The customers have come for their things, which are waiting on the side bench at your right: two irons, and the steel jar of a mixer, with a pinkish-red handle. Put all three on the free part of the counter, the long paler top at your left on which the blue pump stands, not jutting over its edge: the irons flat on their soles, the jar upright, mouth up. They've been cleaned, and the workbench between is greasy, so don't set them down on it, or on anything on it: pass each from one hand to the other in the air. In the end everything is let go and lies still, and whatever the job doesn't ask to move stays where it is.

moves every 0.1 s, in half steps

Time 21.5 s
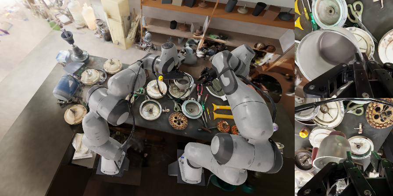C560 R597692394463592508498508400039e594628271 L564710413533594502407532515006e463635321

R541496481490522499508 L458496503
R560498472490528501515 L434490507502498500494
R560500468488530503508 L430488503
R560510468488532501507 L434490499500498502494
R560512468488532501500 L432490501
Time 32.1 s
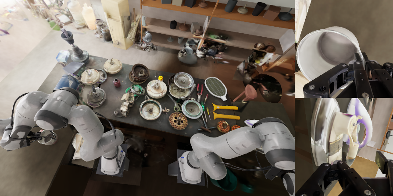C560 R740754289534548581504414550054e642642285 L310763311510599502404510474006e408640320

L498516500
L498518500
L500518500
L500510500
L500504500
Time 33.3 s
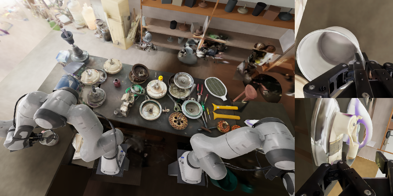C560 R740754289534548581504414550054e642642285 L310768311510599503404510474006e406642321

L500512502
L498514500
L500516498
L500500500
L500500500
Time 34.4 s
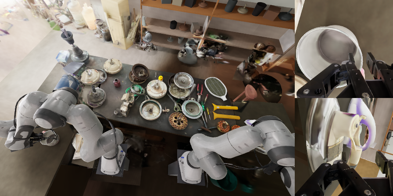C560 R744760298533548581504414550054e646646289 L310769312510599503404510474031e406642321

R523524540 L500470498500500500515
R521524539 L498456498500500500506
R521526539 L498454498
R521524539 L498446498
R519522537 L498434498
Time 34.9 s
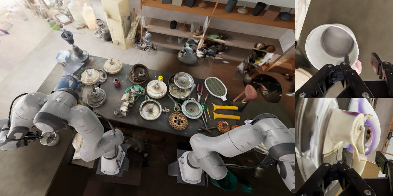C560 R749766307533548581503414550054e650650293 L309759311509600503404510474042e409639317

R514520531 L498438498
R511514519 L500440498
R509506511 L502440500
R505502508 L502444502
R502502506498500500460 L502474498
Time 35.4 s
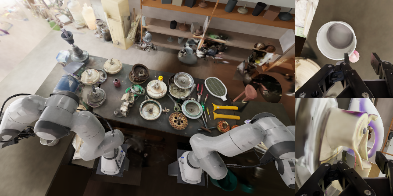C560 R751769313533548581503414550053e652652295 L308741311509600504404510474042e415634309

R502502500498500500460
R502500498498500500460 L500508502
R500500498500500500460
R500500500500500500466
R500500500500500500471
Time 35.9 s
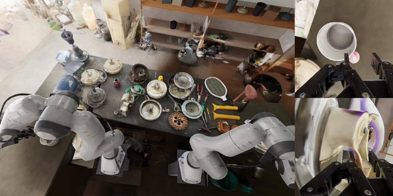C560 R751769313533549581503414551029e652652295 L309742311509600503404510474042e415634309

R500500500500500500471
R500500500500500500471
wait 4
R498482498
R498464498
R494446498
R496438502
R498446502
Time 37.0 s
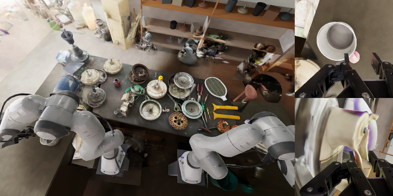C560 R750763312533550580504414551029e648648294 L309742311509600503404510474042e415634309

R498462502
R498464502
R500462504
R500464502
R500466502
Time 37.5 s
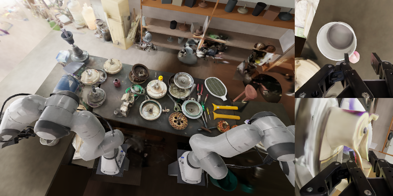C560 R749758312533550580504415552029e644645293 L309742311509600503404510474042e415634309

R500466502
R502466504
R502472504
R502480504
R502482504
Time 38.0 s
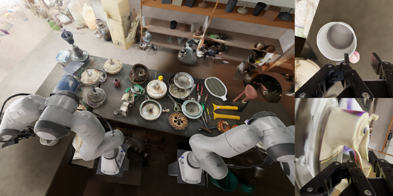C560 R748757312533550580504415552029e643644292 L309742311509600503404510474042e415634309

R504480504
R506478504
R506478504
R504484504
R500494502
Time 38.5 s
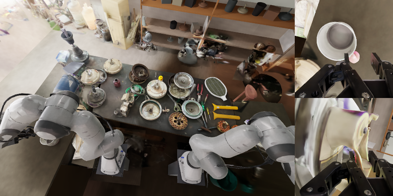C560 R749754312533549581503414551029e642643292 L309742311509600503404510474042e415634309

hold
hold
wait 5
R494470498
R490442497
R488434497
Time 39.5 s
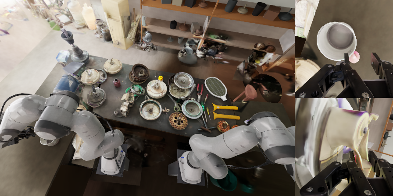C560 R748748312533548581503414550029e639641290 L309742311509600503404510474042e415634309

R473450512498494500490
R456470527496488500490
R452470533498488502490
R454464529498488500490 L518486521500500498507
R452472529498486500490 L535472542500500496507
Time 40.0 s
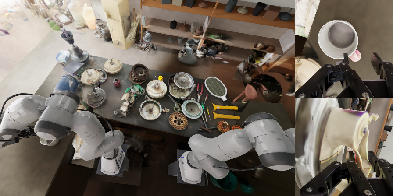C560 R737736318525549584497414551029e626634284 L310741314510599503404511475046e416634308

R448480536498486500490 L548462551498500494505
R449478540498486500490 L545464541498500494507
R448478536498484498490 L543468539498500494507
R446478536498484500490 L543468543498500496505
R445480538498484500490 L545468543498498496500
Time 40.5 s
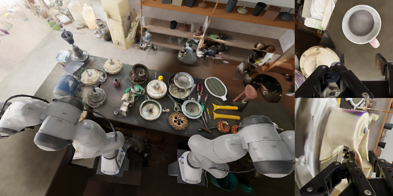C560 R723731328513549586489414551029e616630279 L322732327515599502404515475056e423630298

R445480540498484500490 L547468543500498496500
R449478538498484498490 L545468541500500496500
R446480536498484498490 L545468541498500496500
R446480534498484500490 L547468541498500494500
R444478536498484500490 L547468539
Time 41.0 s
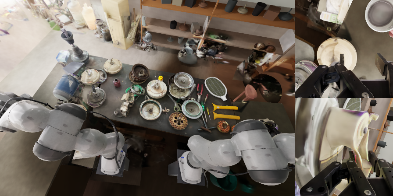C560 R708726338499550586481415549029e607628274 L333724339519598502405519474056e427629289

R446478536498484498490 L545466537498500496500
R444478536498484498490 L549466537498500496500
R444480534498484500490 L549468539498500494500
R444482532498484500490 L547468539
R444480534500484498490 L549468537498498496500
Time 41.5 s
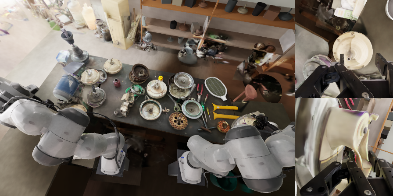C560 R692721347486551585473416546029e599628268 L346716349523597501406523474056e429629285

R444480534500484498490 L551468537498498496500
R442480534498484500490 L551470535498500494500
R442480532498484500490 L551470537
R444480532498484498490 L551468535500500494500
R442480530500484498490 L555468534
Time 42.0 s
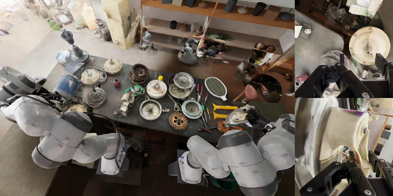C560 R677716355474552581465416542029e593629264 L359709360528596500407527475056e431629283

R442480530500482498490 L554470532498498494500
R442480530500482500490 L555472534
R442480532498484500490 L554472532498500494500
R442482530498484498490 L556472532
R440482528500484498490 L556470530498498494500
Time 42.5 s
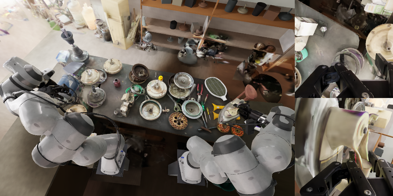C560 R660712362461553576457417536029e588630260 L374703369532595499409531474056e432629282

R442482528500484500490 L556472530
R442482528500484500490 L556474528500500494500
R442482530498484498490 L558474528
R440482528500484498490 L558474524498498494500
R438482526500484498490 L560474526
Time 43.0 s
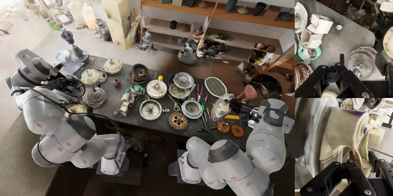C560 R644709369450553568451418529029e586631257 L389697377537593499410535473056e433629281

R440482524500484500490 L558476526498500494500
R440482526500484498490 L560476524
R440482526500482498490 L560476522500500494500
R440482526500484500490 L562476522
R438482526500484500490 L562478520498498496500
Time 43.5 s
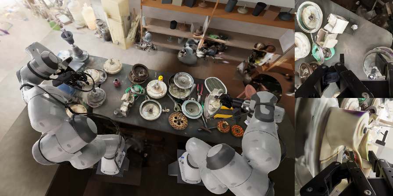C560 R626706374440554559446418520029e585632254 L405692384541591498412539474056e434629281

R440482526502484498490 L564480520498498496500
R438482526500484500490 L564480520498500494500
R438484524500484500490 L563480518498500494500
R438482524500484500490 L565480517
R438482526502484500490 L563482518500498496500
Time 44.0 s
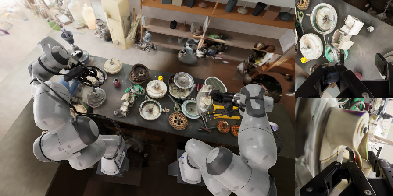C560 R611703378433555549443419512029e586632253 L421688390545589496414543473056e435629282

R438482524502484500490 L563482516500498496500
R435484523502484500490 L563484512500498494500
R436486525500484500490 L567486513500500496500
R436486525500484500490 L567488513500500496500
R438486524500484500490 L567488511498498496500
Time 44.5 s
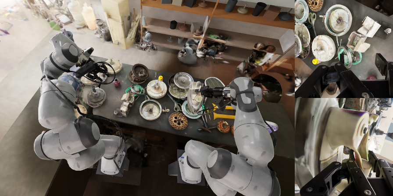C560 R593701382426556538441420502029e587632254 L438684394550587496416547473056e436628282

R435486523502484500490 L565488509498498496500
R435486521502484500490 L567488509500500496500
R433488523500484500490 L567490507500500496500
R435488523500484500490 L567490507500498496500
R433488523500484500490 L567490505500498496500
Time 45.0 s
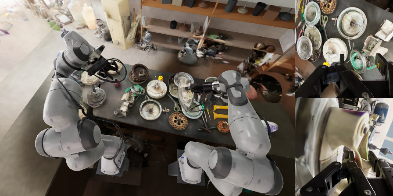C560 R574698386421557525440420491029e590630259 L458681397554584495419551472056e437628282

R433486519502484500490 L569492505500498494500
R433488519502484500490 L568492503
R433490519502484500490 L568494503500500496500
R433490519500482500490 L568492501500500496500
R431490519500484502490 L566494501500498496500
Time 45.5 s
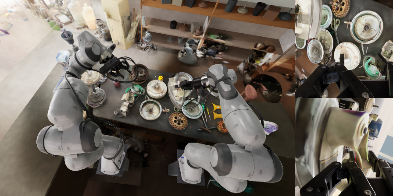C560 R556697388419557512441421481029e591629265 L476679399558581494421555472056e438628282

R431488519500484502490 L566496501500498496500
R431490517502484500490 L570496499500500496500
R431490515502484500490 L568498499500500496500
R431492515502484500490 L568498499498498496500
R431494515500484500490 L568498497498498496500
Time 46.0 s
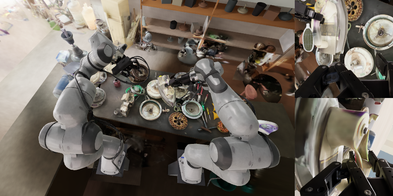C560 R540696389418558500444422472029e592628272 L493679399562579494424558471056e439628283

R435494517500486500490 L564498498500500496500
R459494513500492502490 L538498499
R471494512500494502490 L528500500
R471494510502494502490 L528498498500498498500
R461494511500492500490 L536498495
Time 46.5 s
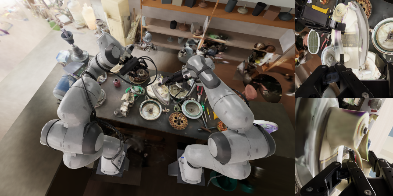C560 R528695390419558492448422466029e592627279 L505678398564577494425560471056e440628284

R467496510500494500490 L528500498
R479496510 L518500499500500498500
R485496509500496502490 L516498499
R483496509 L514500499
R481496509500496500490 L516498497
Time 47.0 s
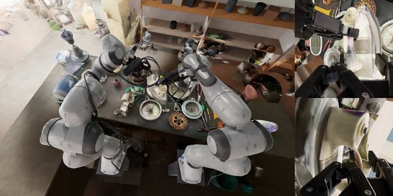C560 R523695390419558488449422464029e591628282 L510679398565576493426561471056e440628285

R483496509 L516498499
R482494507500498500490 L514500499
R489496509 L508500499
R493498509
R497498508
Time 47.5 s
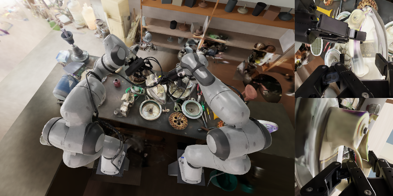C560 R521695390420558487449422463029e591628283 L512679398565576494426561471056e441628285

R497496508
R497496508
R497496508
R496498506
hold
hold
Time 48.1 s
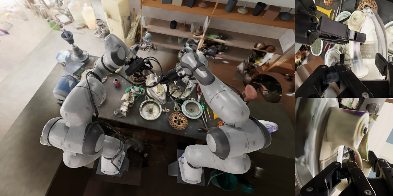C560 R520695391420558487449422463029e591628284 L512678398565576494426561471056e441628285

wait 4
L520522499
L538542495
L548552499
L528526502500500496500
L518516503
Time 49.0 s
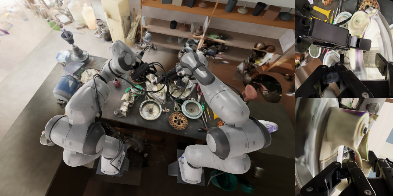C560 R520694391420558487449422463029e591628284 L519687397565576493426561470056e442628286

L518518501
L522522500
L520518503
L514512501
L516514501
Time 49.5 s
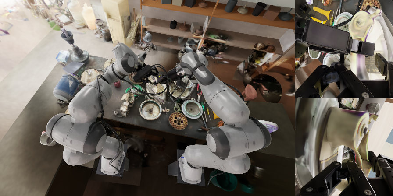C560 R520694391420558487449422463029e591628284 L523691396565576493426561470056e442628287

L514514503
L512510503
L510510501
L512510501
L512510503
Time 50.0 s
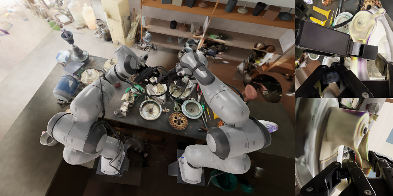C560 R520694391420558487449422463029e591628284 L525694396565576493426561470056e443628288

L508506503
L504502504
L502498502500500500460
L502498502500500500460
L502500502500500500460
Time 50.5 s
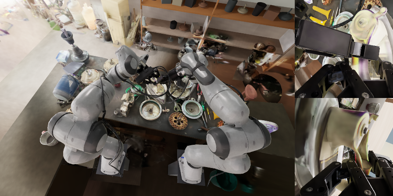C560 R520695391420558487449422463029e591628284 L526694396565576493426561470043e443628288

L502502500500500500460
R498498496 L506500500500500498463
R498498496 L506500500500500498463
R498498496 L506500500500500498463
R498498498 L506498502
R498498498 L506498502
R498498498 L506498502
R498498498 L506498502
R498498498 L506498502
R498498498 L506498502
R498498498 L506498502
R498498498 L506498502
R498498498 L506498502
R498498498 L506498502
R498498498 L506498502
R498498498 L506498502
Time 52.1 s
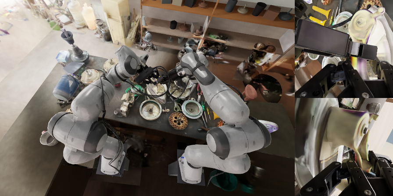C560 R521695392420558488449422463029e591628284 L526695396565576493426561470037e443628288

R498498498 L506498502500500500514
R498498498 L506498502500500500509
R498498498 L506498502500500500509
hold
hold
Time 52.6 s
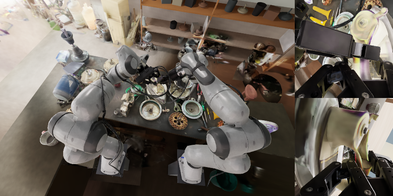C560 R520695391420558487449422463029e591628284 L526694396565576493426561470046e443627288

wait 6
L496498504
L492496507
L490496507
L494498502
R502504500 L496498500
R502504500 L496498500
L496496498
L496496498
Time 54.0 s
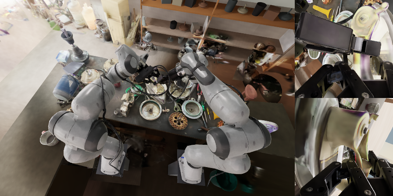C560 R520694391419558487450422463029e591628284 L526694398565576493426561470046e443627289

L496498498
hold
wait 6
L498496500
L498494498
L498496498500500500460
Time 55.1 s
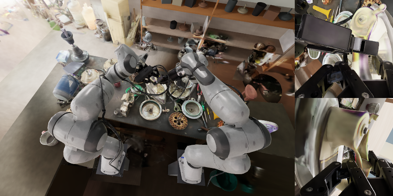C560 R520694391420558487449422463029e591628284 L525693397565576493426561470044e443627289

L500498500500500500460
L500500500500500500460
L502498502500500498467
L502498502500500498467
L502498502500500498467
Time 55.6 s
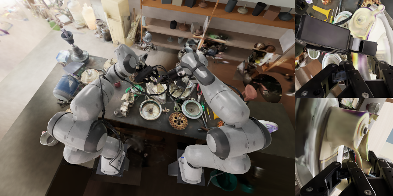C560 R520694391420558488449422463029e591628284 L524693397565576493426561470033e443627289

hold
hold
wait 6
R498500500500498500524
R498500498500498500524
R498500498500500500524
